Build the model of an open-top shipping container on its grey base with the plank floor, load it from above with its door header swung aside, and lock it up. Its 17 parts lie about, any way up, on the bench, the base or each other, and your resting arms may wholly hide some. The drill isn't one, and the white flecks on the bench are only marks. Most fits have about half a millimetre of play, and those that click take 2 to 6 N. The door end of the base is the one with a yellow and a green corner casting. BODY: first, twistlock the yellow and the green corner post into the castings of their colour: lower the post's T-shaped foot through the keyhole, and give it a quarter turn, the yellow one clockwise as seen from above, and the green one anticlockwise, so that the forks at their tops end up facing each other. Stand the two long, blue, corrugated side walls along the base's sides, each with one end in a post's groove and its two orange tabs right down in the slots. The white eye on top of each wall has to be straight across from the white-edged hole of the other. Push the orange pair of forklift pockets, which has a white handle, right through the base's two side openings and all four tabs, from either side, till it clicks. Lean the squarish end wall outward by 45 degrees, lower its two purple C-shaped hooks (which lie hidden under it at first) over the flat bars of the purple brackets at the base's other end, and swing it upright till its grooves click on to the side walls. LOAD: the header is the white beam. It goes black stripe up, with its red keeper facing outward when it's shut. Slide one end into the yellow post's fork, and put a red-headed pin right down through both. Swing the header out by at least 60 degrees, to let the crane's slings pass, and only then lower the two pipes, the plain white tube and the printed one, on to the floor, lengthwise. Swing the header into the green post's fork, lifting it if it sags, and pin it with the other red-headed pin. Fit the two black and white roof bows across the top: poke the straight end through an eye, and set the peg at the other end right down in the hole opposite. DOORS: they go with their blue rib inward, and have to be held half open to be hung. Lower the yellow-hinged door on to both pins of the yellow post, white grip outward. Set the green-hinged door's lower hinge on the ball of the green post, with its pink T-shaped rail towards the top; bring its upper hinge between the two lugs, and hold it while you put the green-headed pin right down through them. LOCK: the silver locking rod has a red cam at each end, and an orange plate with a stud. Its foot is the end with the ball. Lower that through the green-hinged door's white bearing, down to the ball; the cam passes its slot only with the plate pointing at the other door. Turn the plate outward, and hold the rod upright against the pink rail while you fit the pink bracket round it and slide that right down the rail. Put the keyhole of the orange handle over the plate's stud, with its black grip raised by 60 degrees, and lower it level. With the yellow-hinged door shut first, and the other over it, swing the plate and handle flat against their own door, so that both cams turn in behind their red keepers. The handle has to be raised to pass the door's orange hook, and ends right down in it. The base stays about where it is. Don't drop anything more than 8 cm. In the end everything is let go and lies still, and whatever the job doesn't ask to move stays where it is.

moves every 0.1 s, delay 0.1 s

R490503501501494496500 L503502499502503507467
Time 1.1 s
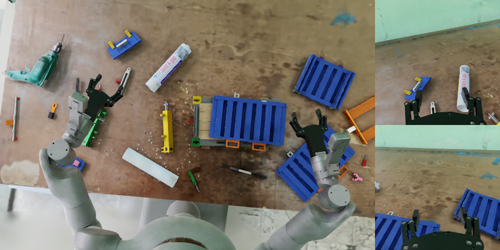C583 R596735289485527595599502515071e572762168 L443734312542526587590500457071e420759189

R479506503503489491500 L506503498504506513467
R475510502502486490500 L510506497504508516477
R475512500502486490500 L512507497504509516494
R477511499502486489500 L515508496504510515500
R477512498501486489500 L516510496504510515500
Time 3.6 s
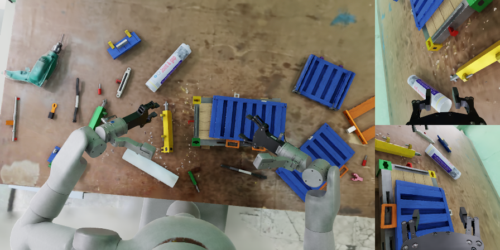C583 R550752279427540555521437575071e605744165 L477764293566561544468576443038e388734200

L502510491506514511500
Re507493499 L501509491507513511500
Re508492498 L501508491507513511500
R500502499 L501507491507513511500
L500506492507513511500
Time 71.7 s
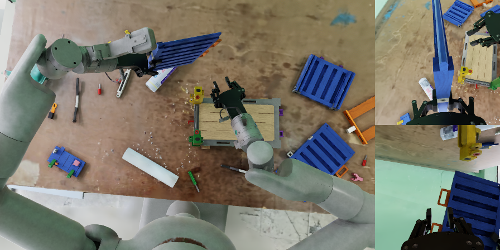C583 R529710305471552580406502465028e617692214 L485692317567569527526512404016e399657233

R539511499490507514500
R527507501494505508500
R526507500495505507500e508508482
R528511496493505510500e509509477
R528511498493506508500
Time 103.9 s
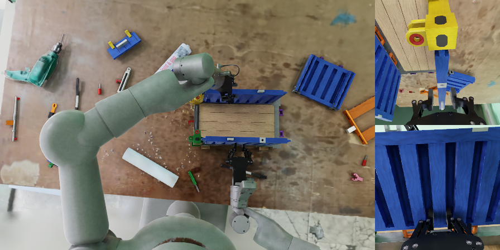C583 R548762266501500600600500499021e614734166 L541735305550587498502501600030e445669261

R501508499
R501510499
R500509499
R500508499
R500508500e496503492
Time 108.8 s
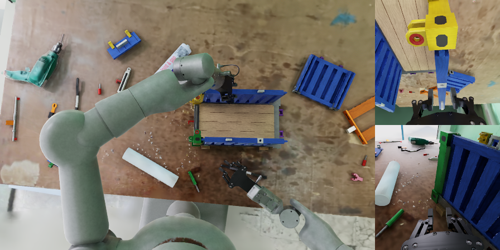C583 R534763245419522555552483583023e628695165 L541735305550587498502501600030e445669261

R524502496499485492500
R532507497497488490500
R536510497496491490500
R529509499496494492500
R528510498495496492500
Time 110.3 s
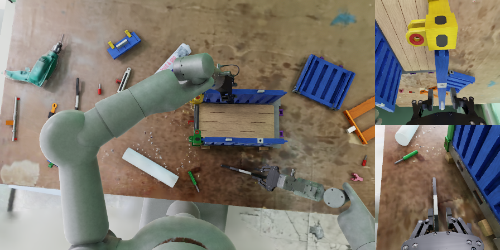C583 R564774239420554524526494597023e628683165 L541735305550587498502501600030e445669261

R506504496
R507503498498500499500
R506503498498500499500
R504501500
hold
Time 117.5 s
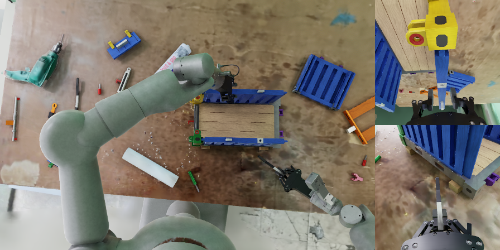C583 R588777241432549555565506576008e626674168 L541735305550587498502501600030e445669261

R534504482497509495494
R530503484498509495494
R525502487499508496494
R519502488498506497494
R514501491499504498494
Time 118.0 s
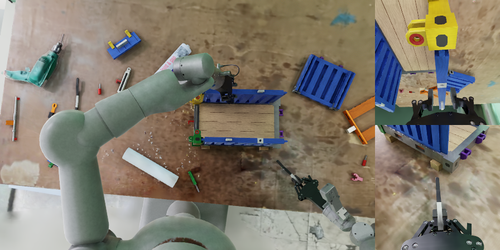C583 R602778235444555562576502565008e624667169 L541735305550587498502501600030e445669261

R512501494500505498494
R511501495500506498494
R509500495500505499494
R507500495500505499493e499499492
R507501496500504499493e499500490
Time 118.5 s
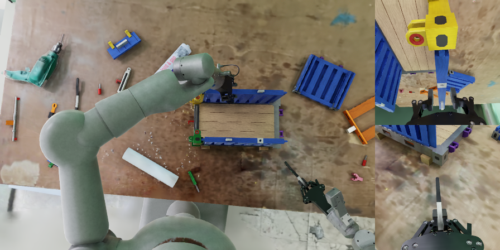C583 R607778232452556567581500558008e623665169 L541735305550587498502501600030e445669261

R506499499501504499493
R506499499501504499493
R504500496501503499493
R503501497
R501501498
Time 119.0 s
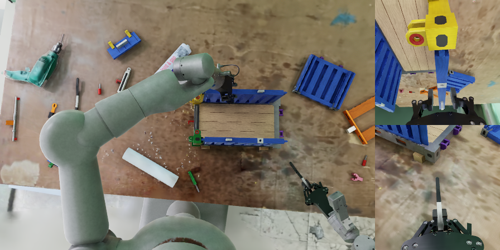C583 R609777232456555571584498554008e623665167 L541735305550587498502501600030e445669261

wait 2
R500503499
R500506499
R500508499
R500508499
R500507499
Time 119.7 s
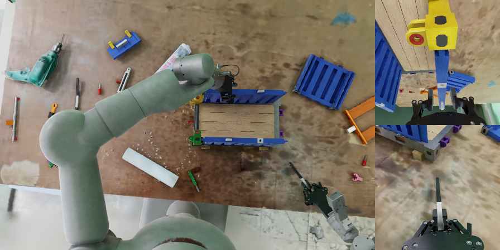C583 R609779231456555571584497554008e624667167 L541735305550587498502501600030e445669261

R499507499
R499507499e502507493
R500507500e502508493
R500506502
R500506500
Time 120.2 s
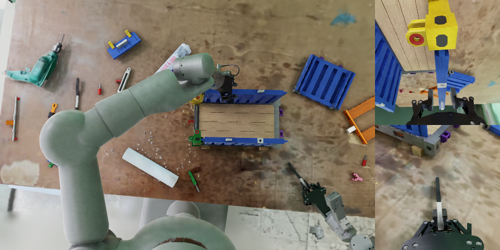C583 R609782231456555571584497554008e625670165 L541735305550587498502501600030e445669261

R499505499
R500504499
R500504499
R500504499
R499504499
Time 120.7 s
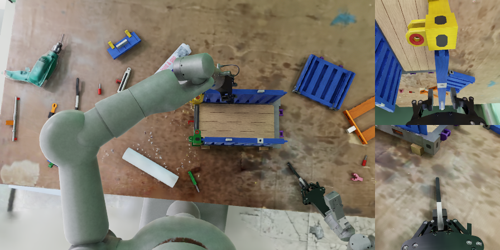C583 R609784231456555571584497554008e625672165 L541735305550587498502501600030e445669260

R500504499
R500504499
R500500500
hold
hold
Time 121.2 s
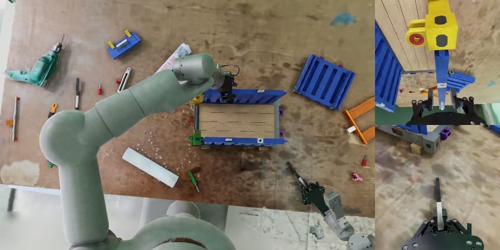C583 R609784232456555571584497554008e625672165 L541735305550587498502501600030e445669260

hold
hold
R500501500500500500515
R500501500501500500515
R500500500501500500513
hold
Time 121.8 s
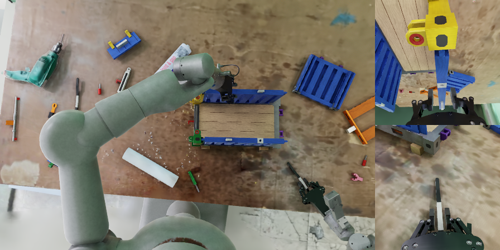C583 R609784232456555571584497554021e625672165 L541735305550587498502501600030e445669260

hold
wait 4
R501499498
R503497496
R506493490
R509490486
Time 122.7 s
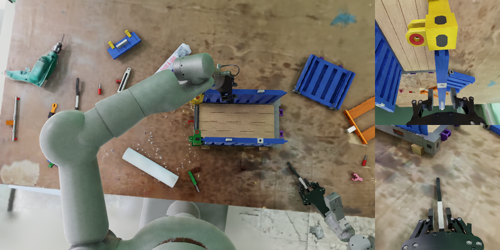C583 R610783230456554572584497554021e625671165 L541735305550587498502501600030e445669260

R512488482
R514486480
R514484488499494495511
R514484498500487491511e493486490
R515483505501485489508e493490487
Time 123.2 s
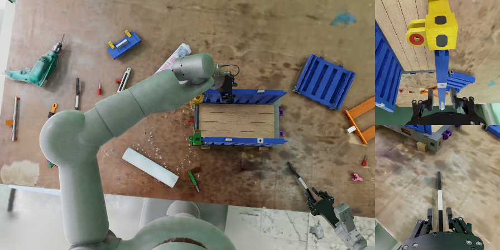C583 R615777223452558566578494562030e623665165 L541735305550587498502501600030e445669260

R517482508502486489500
R517485508501485488500
R518489507500485488500
R519491508500486488500
R520493510500486488500e500504491
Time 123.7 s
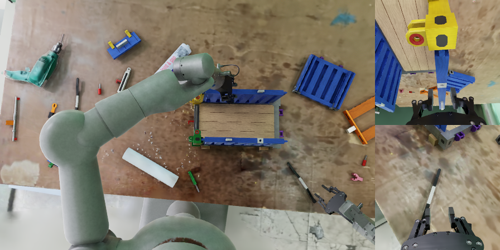C583 R622771225448567553556480580032e621662162 L541735305550587498502501600030e445669261

R521495515499487487500e502509491
R521496522500487487500
R520497525500487487500
R519500526499488487500
R518500530499488487500
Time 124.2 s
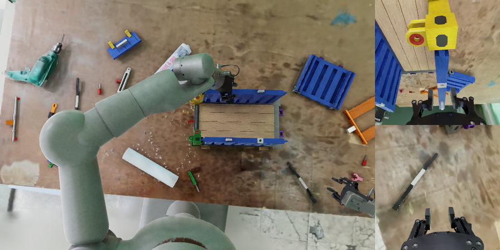C583 R634771234456582537527473592032e623669161 L541735305550587498502501600030e445669261

R518500532498488487500
R517500534498489486500
R515500535499490486500
R513500535499490487500
R512500536499490487500
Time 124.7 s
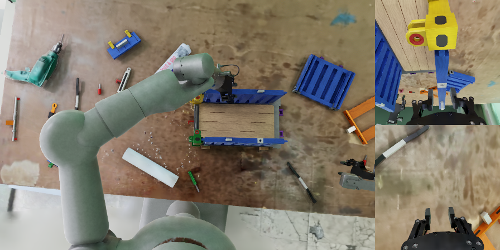C583 R643772247472593525503475597032e627683165 L541735305550587498502501600030e445669261

R509499537500490487500
R507497538500490488500
R506496538500490488500
R505495539501490488500
R507494535499489487500
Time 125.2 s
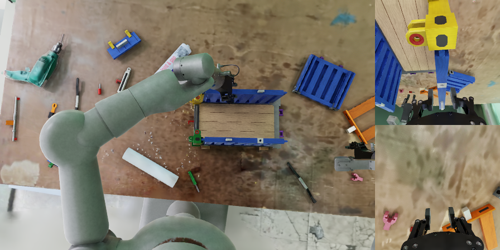C583 R649774262493598516479482596032e627704175 L541735305550587498502501600030e445669261

R508492531499489487500
R505490523501493492500
R503494518500494493500
R506498514498494492500
R503498515498493493500
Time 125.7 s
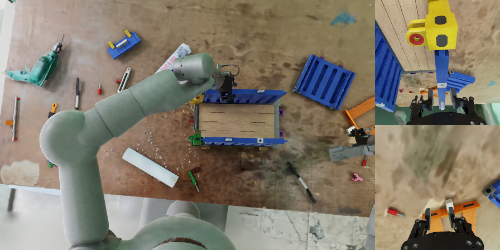C583 R653772271508599513463491592032e627705185 L541735305550587498502501600030e445669261

R502497511500496495500
R501498509500496496500
R502499507499496495500
R501500507498496496500e500492508
R501500507498496496500e500490508
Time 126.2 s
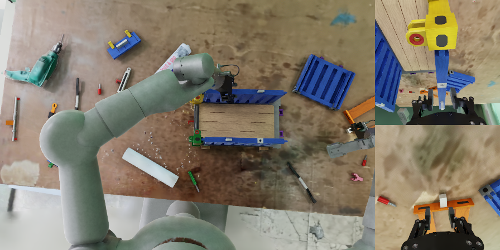C583 R653773275516598512455496589032e626705190 L541735305550587498502501600030e445669261

R504496508500497495500
R503497509500497496500
R501500505499497498500
R499500503
R500499500e501495500
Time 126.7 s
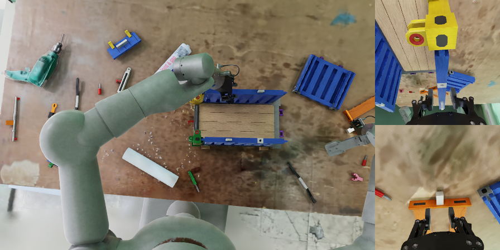C583 R655773278520597511451500587032e626703192 L541735305550587498502501600030e445669261

Re501495499
R502497500
R501498501
hold
hold
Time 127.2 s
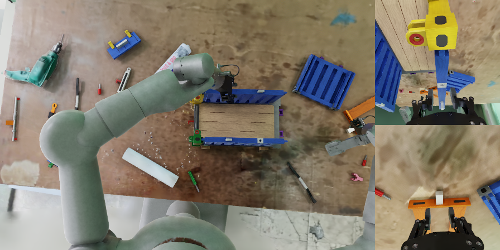C583 R655772278521597512451500587032e626702193 L541735305550587498502501600030e445669261

hold
hold
hold
R504510505
R508519509500501501500
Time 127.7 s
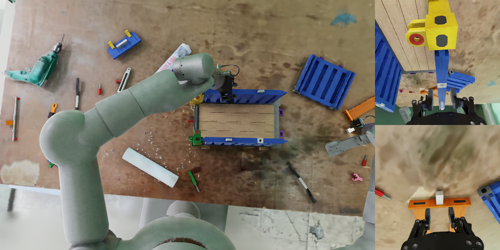C583 R656773279521597512451500587032e625703193 L541735305550587498502501600030e445669261

R505517506
R502516503
R502516502
R501514500e499497504
R501512500e500496504
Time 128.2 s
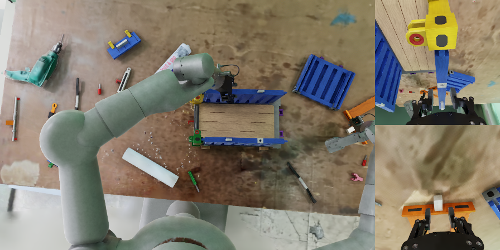C583 R657782281519597511451500587032e624705197 L541735305550587498502501600030e445669261

R503508502
R502507502
R500507501
R501508500
R501508500
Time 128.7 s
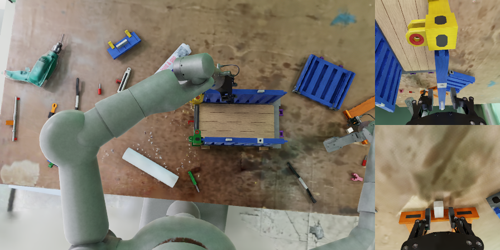C583 R659785281520597512452499588032e623705199 L541735305550587498502501600030e445669261

R500507500
R499505500
R499503500
R500502500500500500485
R500502500500500500485
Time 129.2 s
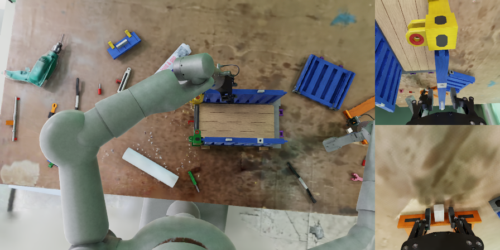C583 R659786282520597512452499588028e623705199 L541735305550587498502501600030e445669261

R499501500500500500489
Re501495501
hold
R502498501
R501499500
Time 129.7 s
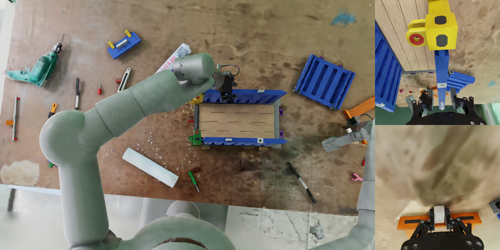C583 R659786282520597512452499588018e623704200 L541735305550587498502501600030e445669261

R500502499500500500483
R500502500500500500483
R500502500500500500485
R500502500500500500485
R500502500500500500485
R500502499
R500502499
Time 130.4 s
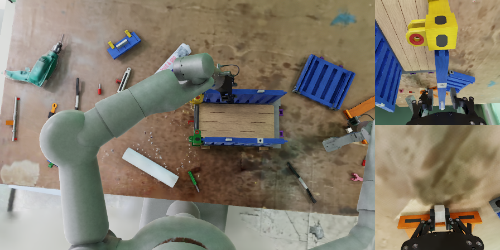C583 R659787282520597512452499588016e623704200 L541735305550587498502501600030e445669261

R499502499
R499502499
R499502499
R499502499
R499502499
R500497499
R500492500
R501480500
R501469502
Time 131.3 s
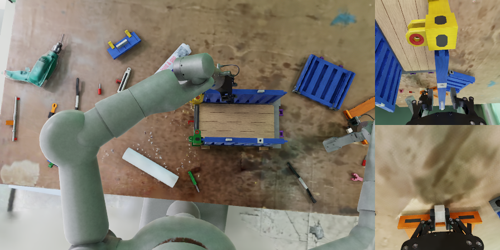C583 R659782281520597511452500588016e624703199 L541735305550587498502501600030e445669261

R501464503
R501464503
R501477502
R501489503
R500497501
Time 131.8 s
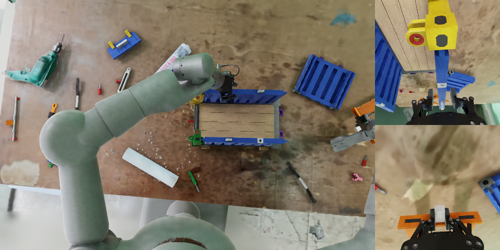C583 R659772281520597511452500588016e624700198 L541735305550587498502501600030e445669261

R500498501
R500498501
R500498501
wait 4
R495502493502506502490
R491504487503512505490
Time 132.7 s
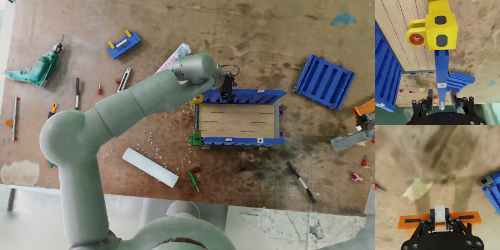C583 R658772281519597513455497589016e625699196 L541735305550587498502501600030e445669261

R487505486503515506490
R482503492504516505490
R473500499504515505490
R469498502504515505490
R466496505503514504490
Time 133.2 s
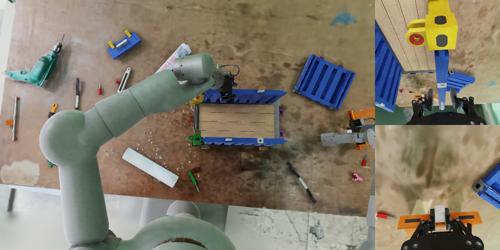C583 R647772279513598515483487598016e627699190 L541735305550587498502501600030e445669261

R465495506502513503490e501494500
R473496506502508502490e500493502
R474494507502508501490
R469493507501511502490
R471495506500507502490
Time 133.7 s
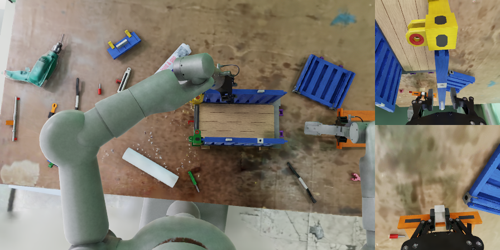C583 R633771280512598514504485599016e627697191 L541735305550587498502501600030e445669261

R469496506500508501490
R466497504499511501490
R470498504499507501490e497493512
R473501500497508500490
R471503497496512498490
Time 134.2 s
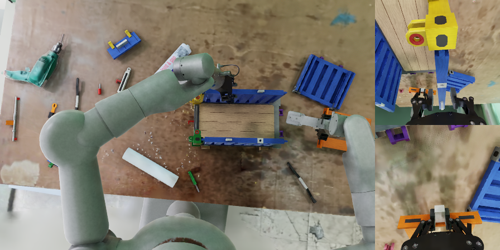C583 R619770281513599509522488597016e625696196 L541735305550587498502501600030e445669261

R476502498497507499490
R484504496497506498490
R487509492496509497490
R485511492495508497490
R491505497497504499490
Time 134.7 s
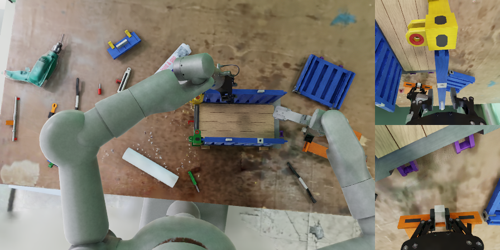C583 R610775276517599499537495593016e623692202 L541735305550587498502501600030e445669261

R496504497498503499490
R498506495498504498490e497490508
R497508494497503498490e496488509
R499503497498502497490
R498502499499503498490
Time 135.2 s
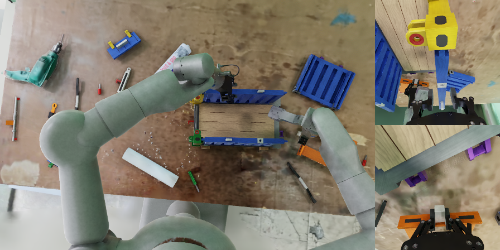C583 R609777274519598494542497590016e622689206 L541735305550587498502501600030e445669261

R498504497498503499490
R498506496498502499490e496491508
R498506495498502499490e495489508
hold
R499499502
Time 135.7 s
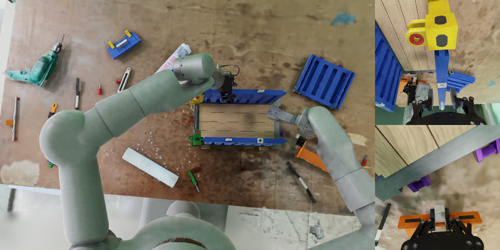C583 R608779272520597490546499589016e621687208 L541735305550587498502501600030e445669261

hold
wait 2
R500503500
R500506500
R500507500
R499507500e495493507
